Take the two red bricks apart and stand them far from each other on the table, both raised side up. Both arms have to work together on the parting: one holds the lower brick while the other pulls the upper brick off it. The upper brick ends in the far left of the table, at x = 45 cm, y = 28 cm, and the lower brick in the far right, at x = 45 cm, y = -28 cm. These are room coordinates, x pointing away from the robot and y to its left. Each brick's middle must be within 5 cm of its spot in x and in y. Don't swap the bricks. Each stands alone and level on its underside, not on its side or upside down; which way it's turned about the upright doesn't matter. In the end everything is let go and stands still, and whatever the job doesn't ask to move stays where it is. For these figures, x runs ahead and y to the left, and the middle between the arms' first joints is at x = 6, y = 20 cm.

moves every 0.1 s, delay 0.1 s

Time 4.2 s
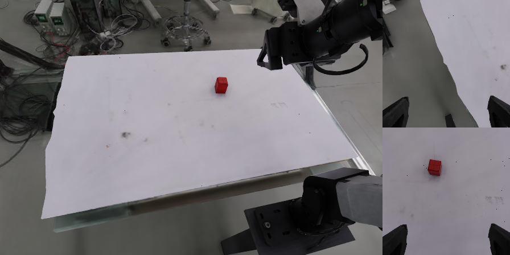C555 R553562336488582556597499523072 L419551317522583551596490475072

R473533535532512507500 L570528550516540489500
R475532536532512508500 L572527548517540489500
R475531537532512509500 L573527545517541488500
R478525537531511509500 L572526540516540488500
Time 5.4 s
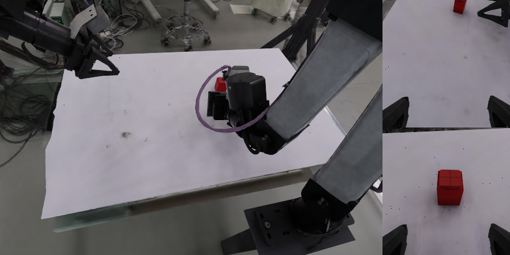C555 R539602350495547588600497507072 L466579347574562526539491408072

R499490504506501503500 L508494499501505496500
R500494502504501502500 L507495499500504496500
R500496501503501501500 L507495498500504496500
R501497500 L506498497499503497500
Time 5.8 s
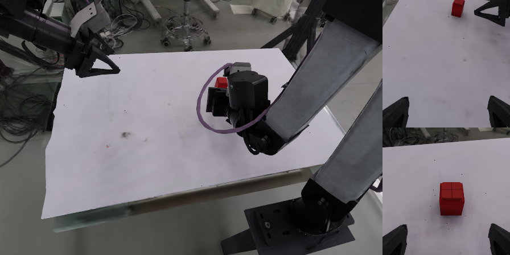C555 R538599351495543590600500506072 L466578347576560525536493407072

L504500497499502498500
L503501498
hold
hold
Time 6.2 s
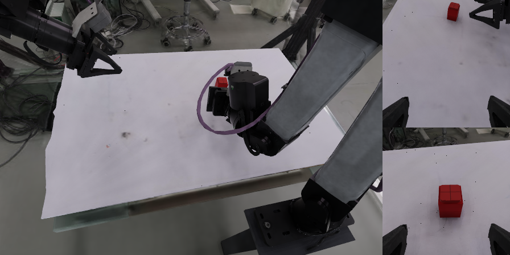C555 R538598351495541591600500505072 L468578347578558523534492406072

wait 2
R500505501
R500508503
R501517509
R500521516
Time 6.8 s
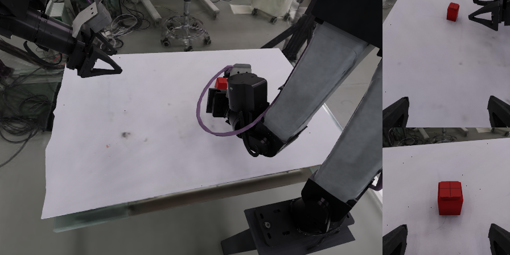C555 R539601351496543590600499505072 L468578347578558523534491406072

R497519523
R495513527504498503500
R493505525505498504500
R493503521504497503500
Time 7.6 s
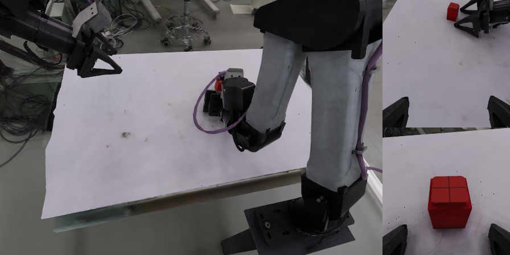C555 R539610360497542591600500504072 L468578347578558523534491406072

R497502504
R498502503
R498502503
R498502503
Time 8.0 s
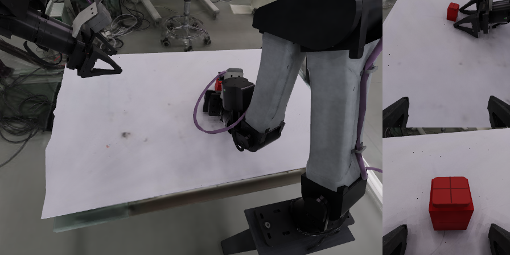C555 R538610360496542591600500505072 L468578347578558523534491406072

R498501503
R499501502
hold
hold
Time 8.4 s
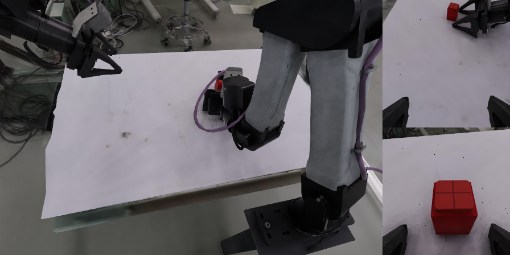C555 R538610361494541591600500506072 L468578347578558523534491406072

hold
hold
hold
R501501499500501499460
R501501499500501499460
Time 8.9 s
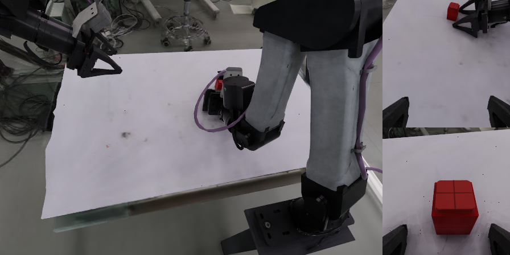C555 R538610361494541591600500506064 L468578347578558523534492406072

R501501499500501499460
R501501499499501499466
R502501499499501499470
R502501499499501499470
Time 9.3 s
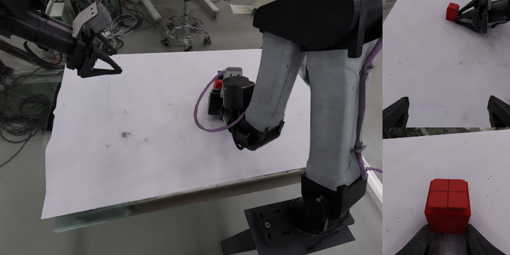C555 R538610361494541591600500506030 L468578347578559523534492406072

R502501499499501499470
R499494499499499500490 L501501500
R498487498499498500490 L502502501500501500500
R489480496500486500490 L506504502500503499500
R480474495501475501490 L510507503501505499500
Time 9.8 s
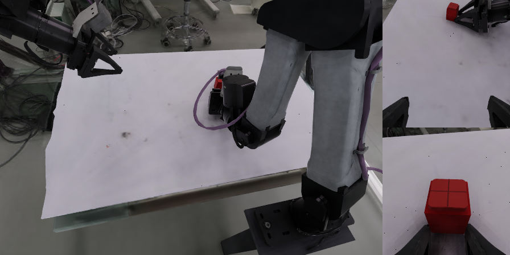C555 R538609361494543590600499507030 L468578347578559523534491406072

R470476494501464501490 L515509505502508498500
R463479493501457502490 L519507506504511497500
R457483490501452502490 L523507507505513496500
R454486487501449502490 L525508506505515495500
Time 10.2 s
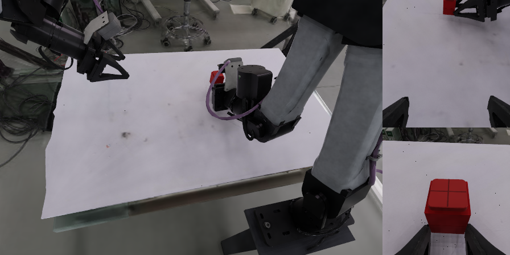C555 R534604360471544585595499533030 L472583349579559518529492405072

R452485487502447503490 L526509504505515495500
R452484486503446504490 L525509503504515495500
R453485482503446504490 L522507501504514495500
R455487478502446504490 L520505501503513495500
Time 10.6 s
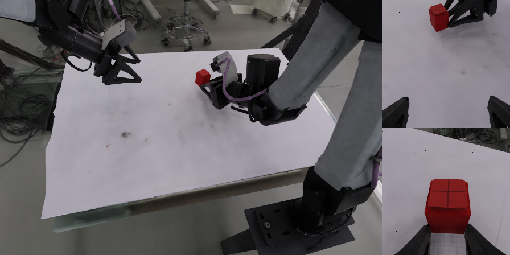C555 R524603360438545564572500569030 L480588352582556511516495401072

R457490474501448504490 L517504499502512495500
R460494472500450504490 L515503499502511495500
R466501470497456503490 L512502497501509495500
R471505469495461503490 L510501496501508496500
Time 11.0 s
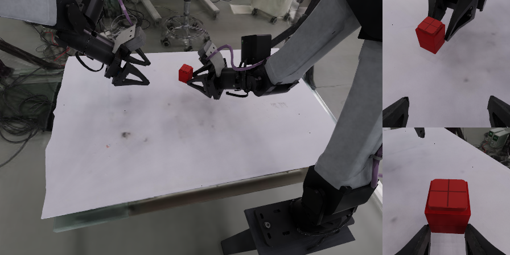C555 R512599360416543533534496594030 L485591353584555505507498400072

R478504470495470503490 L508499496500506496500
R481501472495476504490 L507498497500506496500
R487499475495483505490 L505497496499504496500
R491497481496489505490 L503497496499504497500
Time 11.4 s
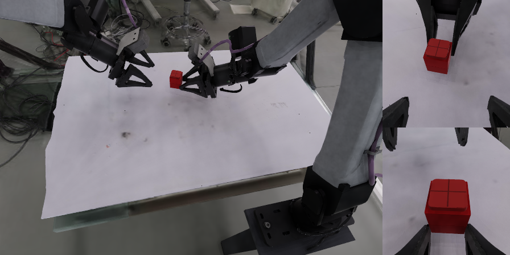C555 R506601356412546510510498599030 L487592354584554502503499400072

R494496486497492505490 L502497496499503497500
R495495489498494505490 L502497496499503497500
R494494491498494506490 L502497496499503497500
R494493492498495506490 L502497497499502497500
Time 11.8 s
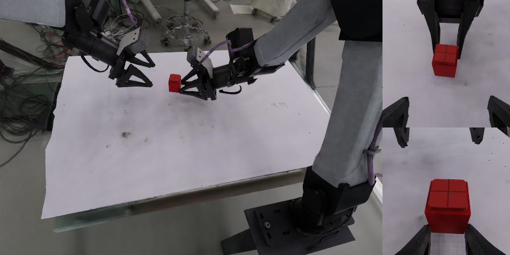C555 R506602354411546505506500600030 L487592353585553501501499400072

R495494493499496505490 L501498498
R496495496499497504490
R497496498500498502490
R499498500
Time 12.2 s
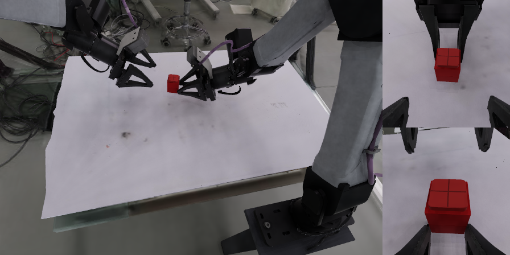C555 R505601352409542501502501600030 L487591353586551499500499400072

hold
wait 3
L503501501
L506502501500501501500
L514504501500504501500
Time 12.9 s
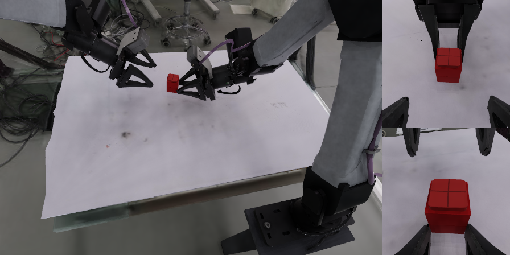C555 R504600352409542501501501600030 L488591353586551499499499400072

L522505500500506501500
L527506497500506501500
L527506494499504501500
L522505495
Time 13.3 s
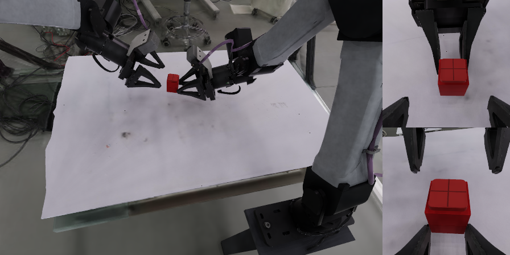C555 R504600352409542501501501600030 L494593353586551495494499400072

L517502499
L511501503
L508500504
L505500504
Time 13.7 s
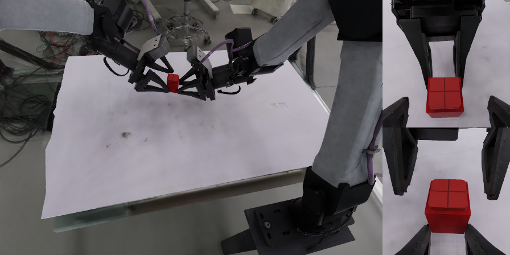C555 R504600352409542501501501600030 L499594351586550492492498400072

L504500504
L503501503
L502501503
L502501503
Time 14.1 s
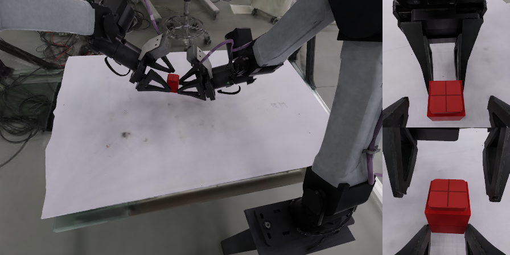C555 R504600352409542501501501600030 L500594352586550492492498400072

L502501503
L501501503
L500501503
L499501502
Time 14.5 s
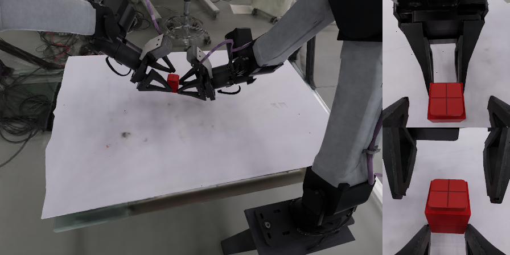C555 R505600352409542501501501600030 L500594352586551493493498400072

hold
hold
hold
hold
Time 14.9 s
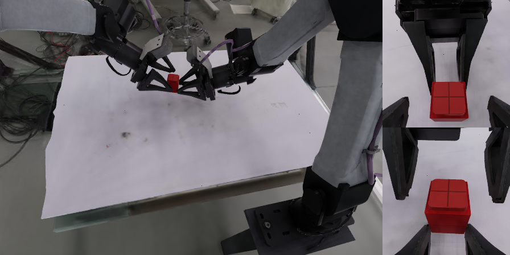C555 R505600352409542501501501600030 L500594352585552493493498400072

L500500500500501500460
L500500500500501500460
L500500500500501500460
L499500499500500500468
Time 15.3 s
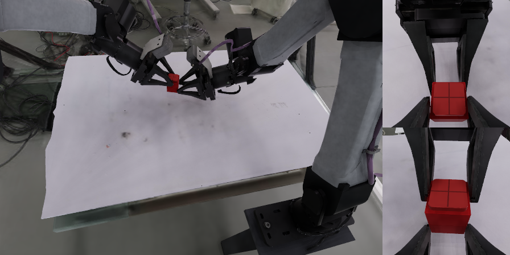C555 R505601353409542501502501600030 L500594353585552493493498400031

L500499499501500500471
L500499499501500500471
L499500499500500500471
L499499499500500497490
L499497499500500495490
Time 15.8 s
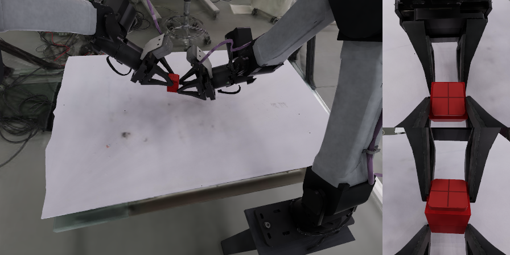C555 R505601353410543501502501600030 L500594352585552493493498400030

L499495499499500492490
R499498499 L499490498499500490490
R498496499 L500486498499501490490
R498496499 L500482499499501490490
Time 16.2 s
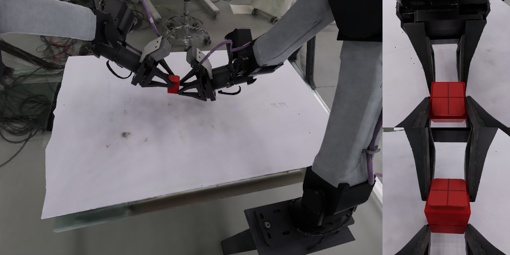C555 R505602352410544502502501600030 L501595352588546493493499400030

R498495499 L500479499499500492490
R498496499 L500477498499500493490
R498497499 L500475498500500495490
R498497499 L500472498500501496490
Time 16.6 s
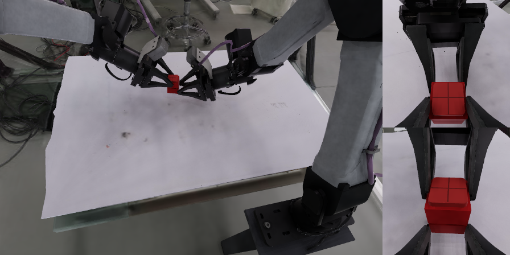C555 R505601352410543501502501600030 L500595352590542493493498400030

R499497499 L501474498500501496490
L501475498500501496490
L501475499501501496490
L501475499501501496490
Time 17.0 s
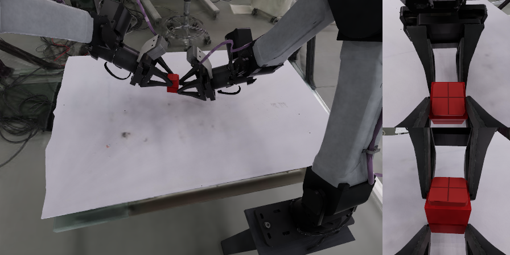C555 R505601352409542501502501600030 L500594352590542493493498400030

L501476499501501496490
L501475499501501496490
L502477500501501496490
R501502501 L502480500501501496490
R502504501499502498490 L502483501502501496490
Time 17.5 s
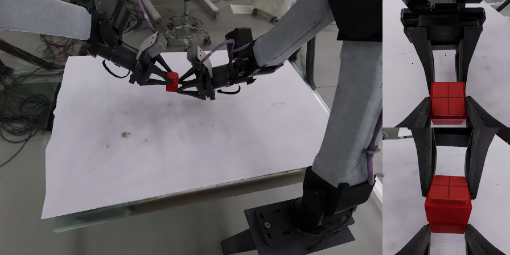C555 R504599352408540500500500600030 L500592352590542493494496400030

R502506501499502497490 L502486501502501496490
R502507501499502497490 L502489501502501497490
R502506501499502497490 L500500502
R502505501499501497490 L499510502
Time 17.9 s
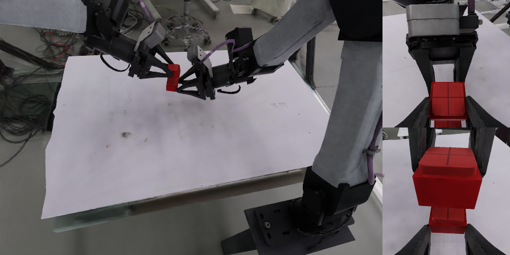C555 R504599352408540501501500600030 L500585352593537492492499400030

R501504500 L499514501499498503490
R501503500 L498514501499498503490
L498514501499498503490
L497515500498499504490
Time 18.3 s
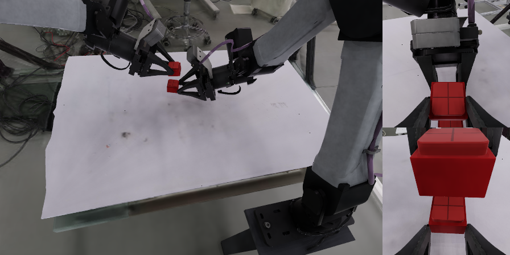C555 R505600352409542501502501600030 L501584353593536493492500400030

L498513499498499503490
R499499502 L499511499498499503490
R499499502 L499510499
L499509498
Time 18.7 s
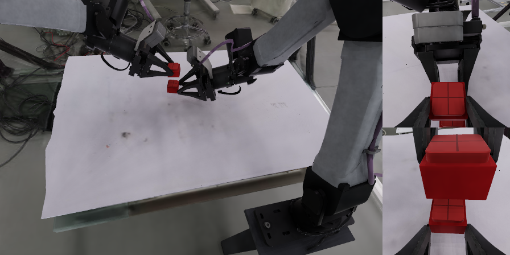C555 R505600352409542501501501600030 L500586353592538494493500400030

L499508498
L500506498
L500505499
L500503499
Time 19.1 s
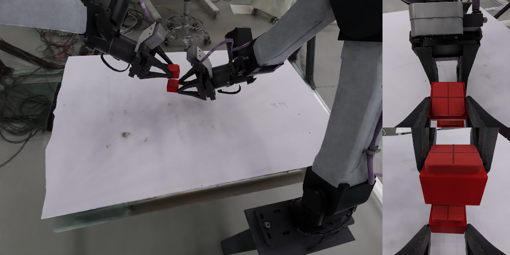C555 R505600352409542501501501600030 L500587353592539494494499400030

hold
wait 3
R508500502500502501490 L496499499
R517499503500505501490 L491499498500499500490
R538498507500511501490 L479500495500496501490
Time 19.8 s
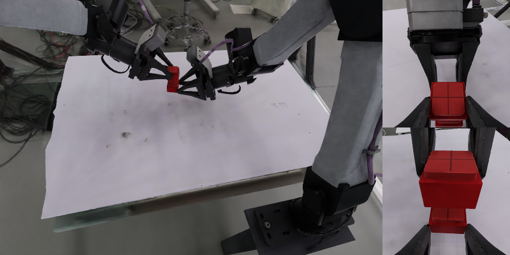C555 R505600352409542501502501600030 L500588352592540493494498400030

R557497509500517501490 L470497493501494501490
R572491514501524501490 L455488496504489502490
R576485517504528501490 L447477502509485502490
R576484519505532501490 L443475504512482503490
